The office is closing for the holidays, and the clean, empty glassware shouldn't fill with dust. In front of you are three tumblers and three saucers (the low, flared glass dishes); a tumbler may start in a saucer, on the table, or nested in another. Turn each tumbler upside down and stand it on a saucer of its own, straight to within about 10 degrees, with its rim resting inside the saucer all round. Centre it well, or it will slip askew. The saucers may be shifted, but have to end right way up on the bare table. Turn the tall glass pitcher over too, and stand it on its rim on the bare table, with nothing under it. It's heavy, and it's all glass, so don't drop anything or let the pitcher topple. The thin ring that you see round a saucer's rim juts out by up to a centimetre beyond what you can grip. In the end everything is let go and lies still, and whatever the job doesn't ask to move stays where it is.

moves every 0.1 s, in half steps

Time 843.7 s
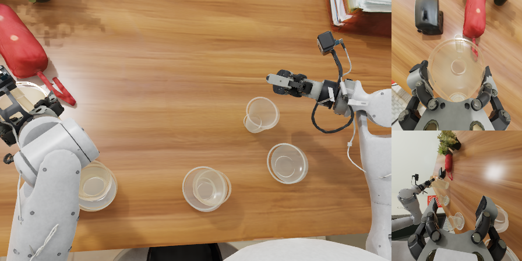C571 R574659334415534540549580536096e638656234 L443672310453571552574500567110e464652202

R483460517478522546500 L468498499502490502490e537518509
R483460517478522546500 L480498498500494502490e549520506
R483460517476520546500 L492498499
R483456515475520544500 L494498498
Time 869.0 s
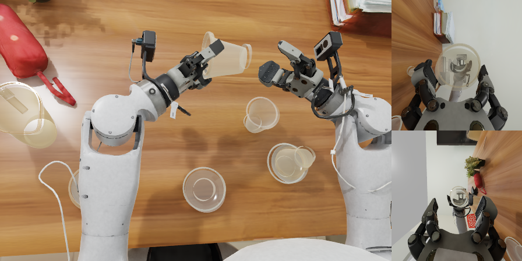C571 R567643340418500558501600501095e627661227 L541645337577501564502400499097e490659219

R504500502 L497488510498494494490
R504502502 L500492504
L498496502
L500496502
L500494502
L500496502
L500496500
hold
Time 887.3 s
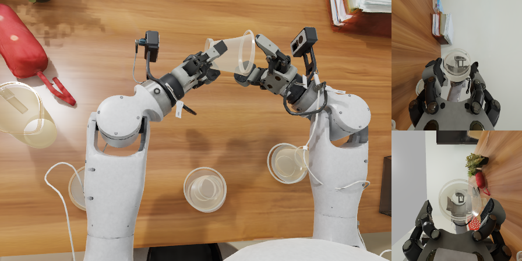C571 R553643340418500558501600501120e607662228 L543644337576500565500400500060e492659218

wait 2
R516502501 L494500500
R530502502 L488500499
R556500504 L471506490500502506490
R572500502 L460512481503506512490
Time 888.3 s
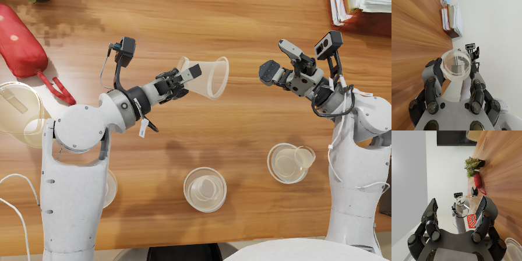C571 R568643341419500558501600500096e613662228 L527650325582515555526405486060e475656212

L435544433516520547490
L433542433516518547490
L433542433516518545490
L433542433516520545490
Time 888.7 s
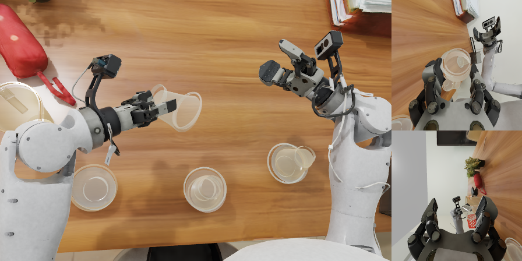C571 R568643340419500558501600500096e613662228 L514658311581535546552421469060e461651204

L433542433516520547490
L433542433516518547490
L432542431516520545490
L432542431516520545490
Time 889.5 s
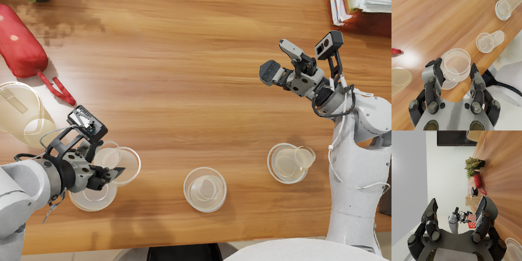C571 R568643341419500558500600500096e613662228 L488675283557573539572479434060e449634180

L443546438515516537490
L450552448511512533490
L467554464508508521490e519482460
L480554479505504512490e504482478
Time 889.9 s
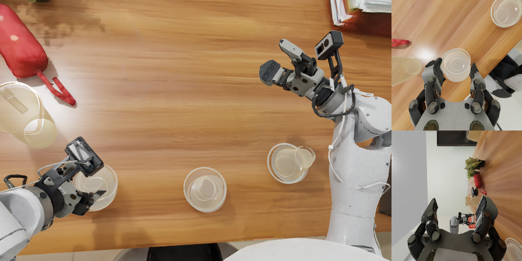C571 R568643341419500558500600500096e613662228 L479685274545580541568500427060e455631170

L491546485
L500530494
L500514500e484486501
L498504502e480484502
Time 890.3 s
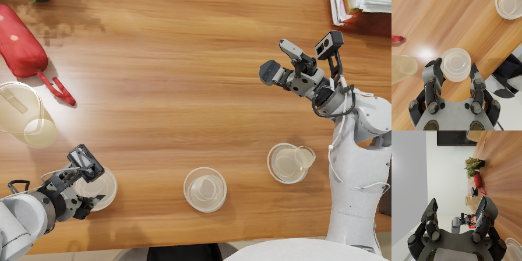C571 R568643341419500558501600500096e613662228 L479690273544580541568500427060e454630169

L498504498
hold
hold
L496502500
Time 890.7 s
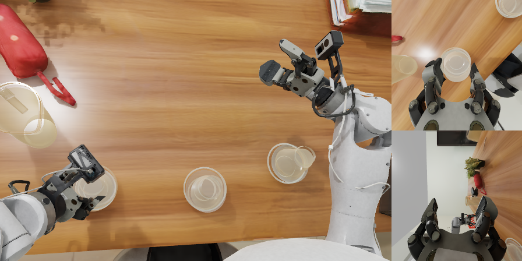C571 R568643341419500558501600500096e613662228 L479690273544580540568500426060e453629169

hold
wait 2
L500504500
L502508500
L504512500e472476504
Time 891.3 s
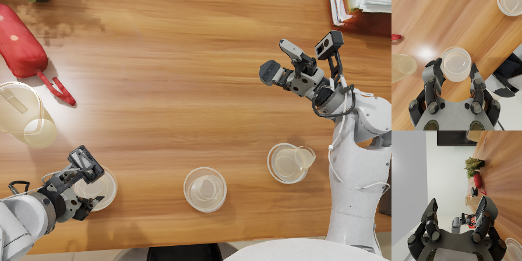C571 R568643341419500558501600500096e613662228 L478691273543580541568500427060e453629169

L504510500e462468507
L501512492
L502510496
L502508498e477478508
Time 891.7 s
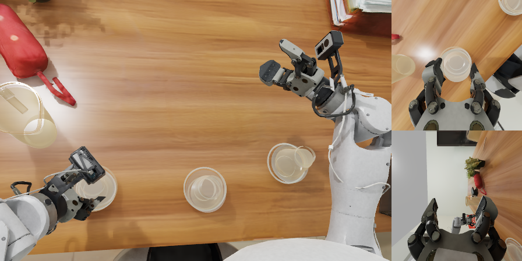C571 R568643341419500558501600500096e613662228 L479693273544580541568500427060e448625170

L502506500e471472510
L502510494
L500510496
L500510496
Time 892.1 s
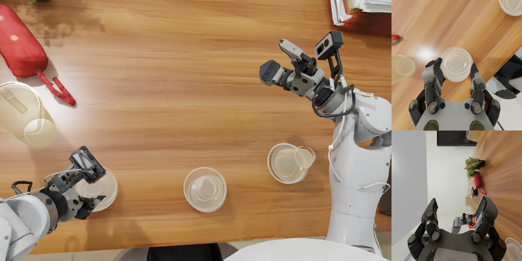C571 R568643341419500558501600500096e613662228 L479694273544580541568501427060e445622172

L500500500
L500500500500500500490
hold
hold
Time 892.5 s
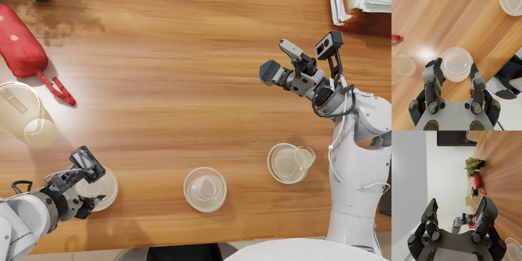C571 R568643341419500558501600500096e613662228 L479694274544580541568501427060e445622172

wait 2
L502502498
L504502498500500496490
L502502498
Le490490503
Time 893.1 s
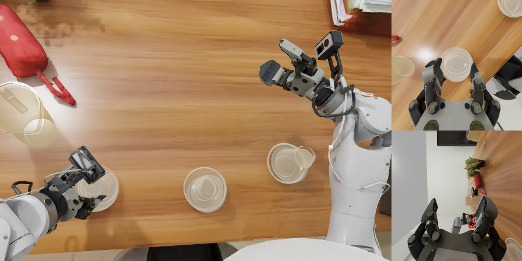C571 R568643341419500558501600500096e613662228 L479694274545579542568500427060e445622172

Le490490503
L500504498
hold
hold
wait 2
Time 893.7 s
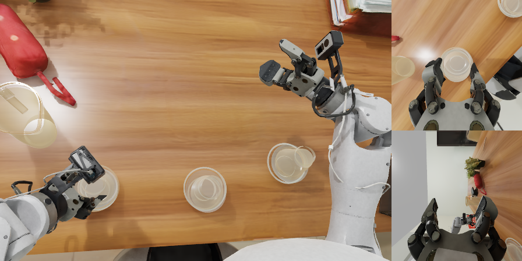C571 R568643341419500558501600500096e613662228 L479694274545579542568500427060e444621172

L500502498500500500537
L500502498500500500537
L500500500500500500530
L500498502500500500510e483482507
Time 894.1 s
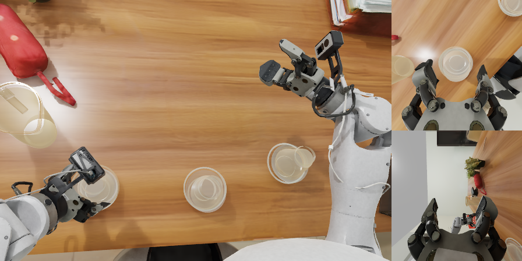C571 R568643341419500558500600500096e613662228 L479694273545579541568500427095e444621172

L500488502e478476506
L502480498
L496460502502498500500
L490444503504496500500
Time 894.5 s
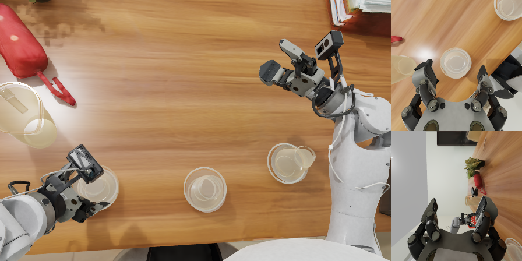C571 R568643341419500558500600500096e613662228 L479689273545579542568499427095e442617171

L470444504510488495526
L454452506515482491526e521476460
L430476507521472484517e537488455
L412496507525466482500
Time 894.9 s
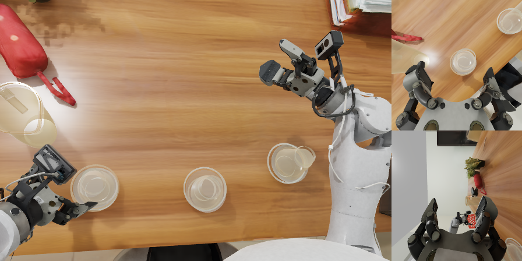C571 R568643341419500558501600500096e613662228 L469681275545568558578501438120e448615164

L402512510527464480500
L407514517528464480500
L416526531532468477500e513536513
L427536540536474475500e495544535
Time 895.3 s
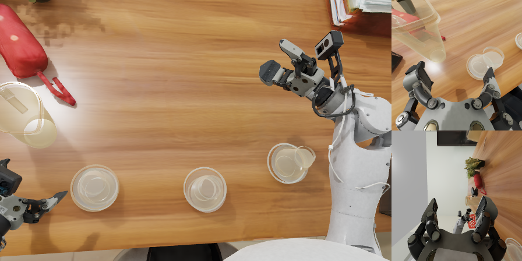C571 R568643341419500558500600500096e613662228 L451684279538545581591499458120e456623163

L434552547536480477500
L438556559540482477500
L450550558536484479500
L456544552531486482500e483554594
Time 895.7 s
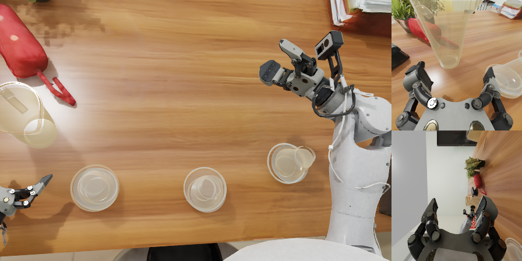C571 R568643341419500558500600500096e613662228 L440695289533515593595493468120e455637177

L469528537521492488500e480528572
L480520524512496495500
L487506513506496498500
L492498507
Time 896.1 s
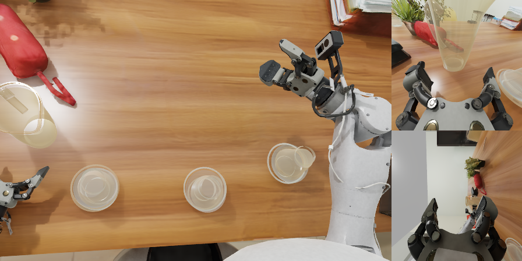C571 R568643341419500558500600500096e613662228 L437699293530507595595491471120e454641186

L494494502
L494494502
L494496502
L494496502
L496496502
L496496500
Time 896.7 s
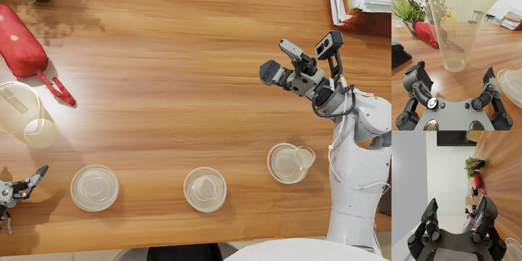C571 R568643341419500558500600500096e613662228 L437698293530506595595491471120e454641186

hold
hold
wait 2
L503502514
L506504528
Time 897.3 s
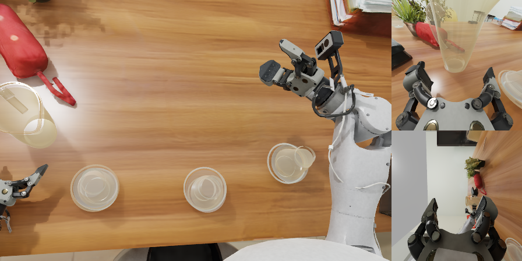C571 R568643341419500558500600500096e613662228 L437698294530506595595492471120e454642188

L516508555500502500500
L522514573
L524510576
L521510569e498514552
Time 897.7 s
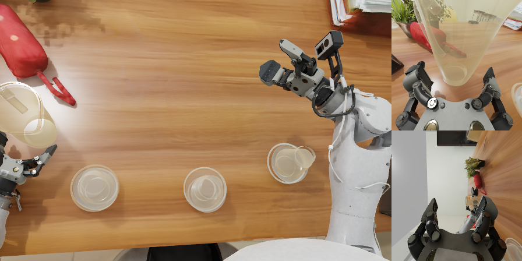C571 R568643341419500558500600500096e613662228 L440700307530506595595491471120e454645196

L516508547e495506537
L512506527
L505504512500502500460
L502502506500500500460
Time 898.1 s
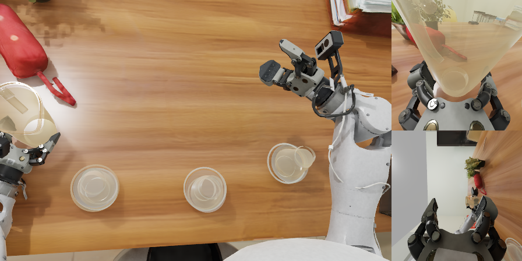C571 R568643341419500558500600500096e613662228 L442701312530506595595492470106e454646201

L502502502498500500460
L502502502498500500460
L502502500500500500460
L502502500500500500460
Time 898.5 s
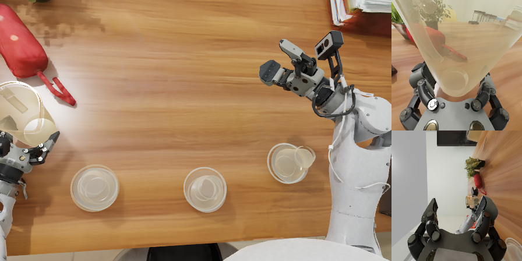C571 R568643341419500558500600500096e613662228 L442701313530506595595491470103e454646201

hold
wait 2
L502494500
L502486500
L500468498500500498490
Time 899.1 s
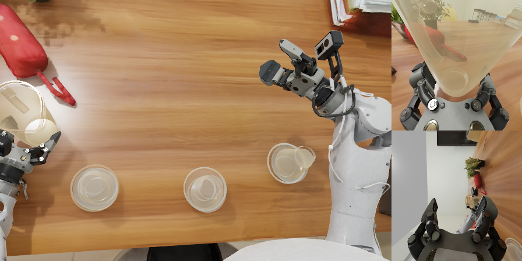C571 R568643341419500558500600500096e613662228 L443701312531508595595491470103e454646199

L496448500502500494490
L494432504500498480490
L492428507497496468490
L494438504494494452490e488484475
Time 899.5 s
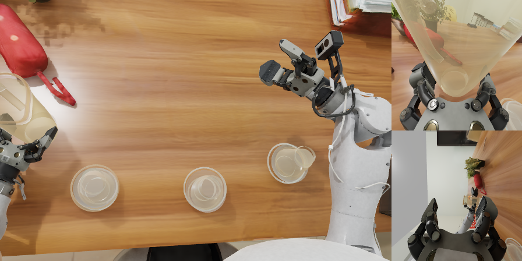C571 R568643341419500558500600500096e613662228 L442692312530508595592472473103e453644193

L496446504491492440490e482480479
L500452502489494439490
L502452502489494437490
L500454504489494437490
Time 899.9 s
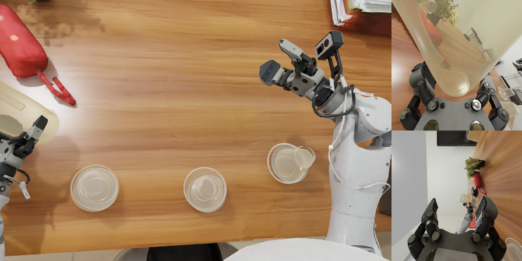C571 R568643341419500558500600500096e613662228 L442685312527505596570431484103e450640189

L500456504489494437490
L502462502491494437490
L500464502493494436490
L500470504493494436490
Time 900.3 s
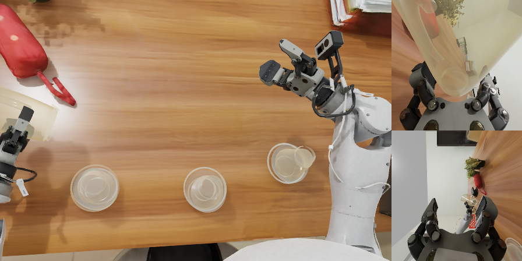C571 R568643341419500558500600500096e613662228 L442680312523503597530405495103e448637187

L498470504495494438490
L500472504495494438490e515508489
L498474504493492436490e523512486
L496470504495492436490
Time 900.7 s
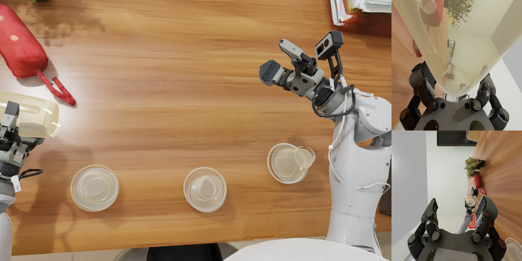C571 R568643341419500558501600500096e613662228 L442678312519501598483402504103e450638185

L494468504497492436490
L496472504495492436490
L496476504495494436490
L496478502497496436490
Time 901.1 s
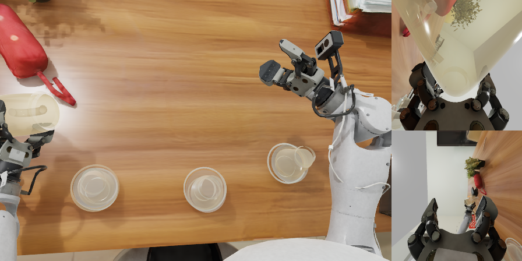C571 R568643341419500558500600500096e613662228 L442676312514500599438422509103e454640183

L494482502499496436490
L494484504499498436490e530522500
L494484506499498436490e532522501
L491488507499494436490
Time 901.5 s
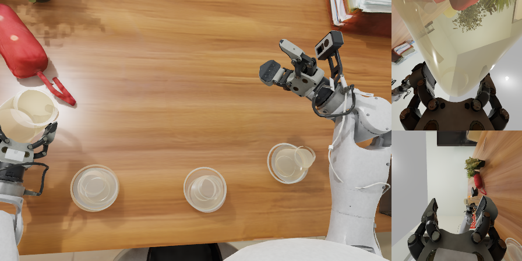C571 R568643341419500558500600500096e613662228 L442677312512498599409461511103e459643182

L491498507497496436490
L492506505498498444490
L490510505498496452490
L492506505499498466490
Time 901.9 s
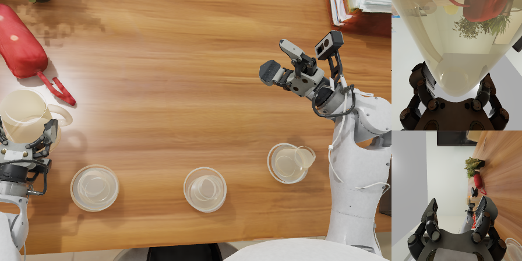C571 R568643341419500558500600500096e613662228 L442681312510498599401499510103e463646184

L494500506502498480490
L494492506503498490490
L496488504
L496486504
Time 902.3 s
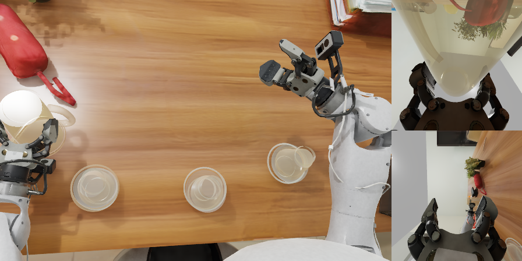C571 R568643341419500558500600500096e613662228 L442682312509498600401506510103e464647184

L496486504
L496486504
L496486504
L496488504
L498492504
L498494502
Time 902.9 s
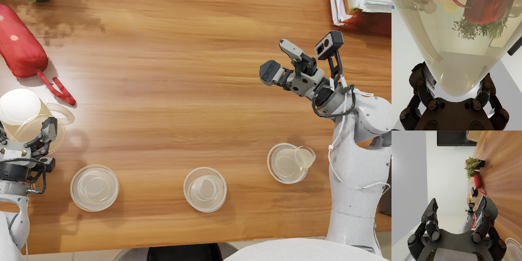C571 R568643341419500558500600500096e613662228 L441681313509497600401506509103e463647185

L500496500
hold
hold
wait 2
L500506500
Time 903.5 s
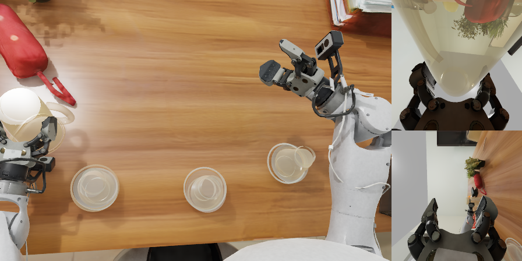C571 R568643341419500558500600500096e613662228 L441680313509496600401506509103e463647185

L500512500
L500516500
L502514502
L502514502
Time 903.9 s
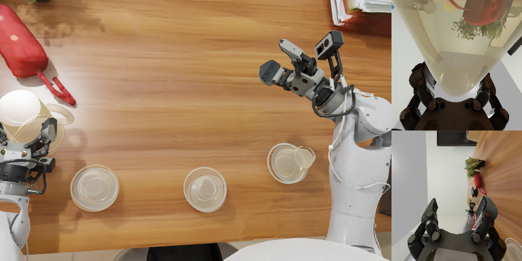C571 R568643341419500558500600500096e613662228 L441682313509496600401506509103e463647186

L502514502
L502514500
L504514502
L504516502
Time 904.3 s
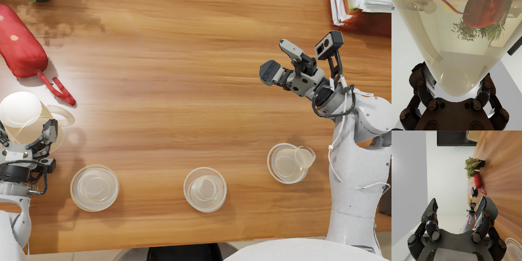C571 R568643341419500558500600500096e613662228 L441684313509496600401506509103e464648187

L502516502
L502520500
L504518498
L506518498
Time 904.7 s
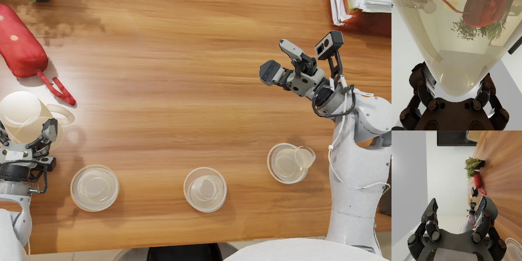C571 R568643341419500558500600500096e613662228 L441685313509494599401506509103e464648188

L506518498
L506518498
L506518498
L506518496
L504516496
L500500500500500500490
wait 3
L500500500500500500519
L500500500500500500519
L500500500500500500516
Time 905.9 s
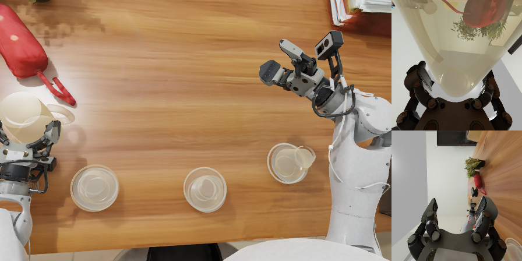C571 R568643341419500558500600500096e613662228 L441685313509494599401506509119e464648188

hold
L500498494
L499498486
L496494468
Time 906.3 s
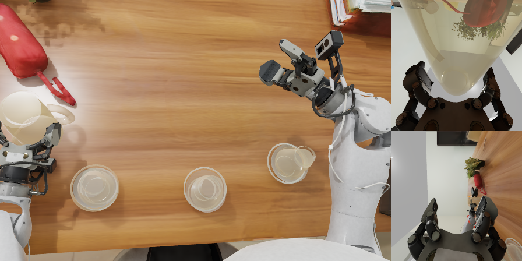C571 R568643341419500558501600500096e613662228 L441684311509494599401505510120e464647186

L494490454
L491484439
L490478429
L491472433
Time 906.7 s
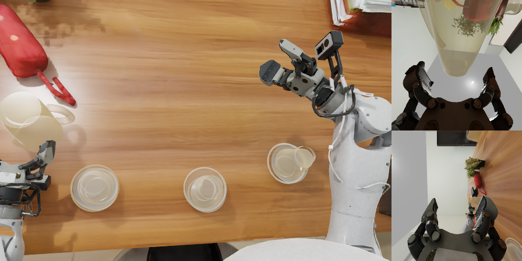C571 R568643341419500558501600500096e613662228 L440681300509494599401506510120e464643177

L493470442
L495472460
L496478474
L499488488
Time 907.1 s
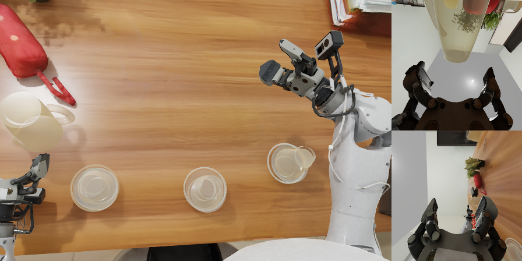C571 R568643341419500558501600500096e613662228 L439676293509494599401505509120e465638170

L500496496
hold
hold
hold
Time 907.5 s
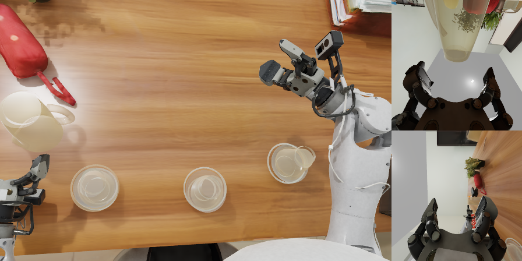C571 R568643341419500558501600500096e613662228 L439676292509494599401505509120e465638170

hold
hold
hold
hold
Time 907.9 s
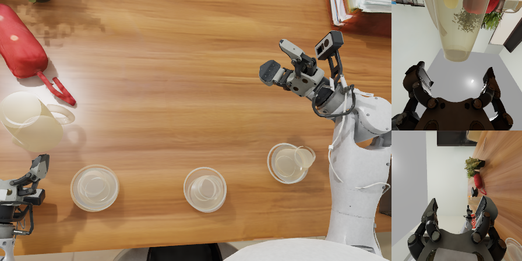C571 R568643341419500558501600500096e613662228 L439676292509494599401506509120e465638170

hold
hold
hold
hold
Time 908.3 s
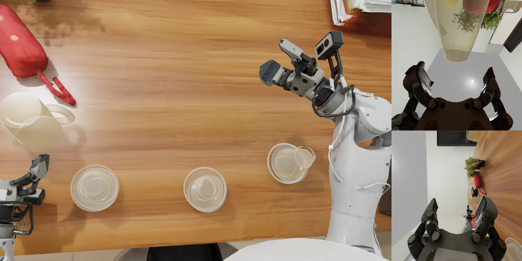C571 R568643341419500558501600500096e613662228 L439676292509494599401506509120e465638170

done
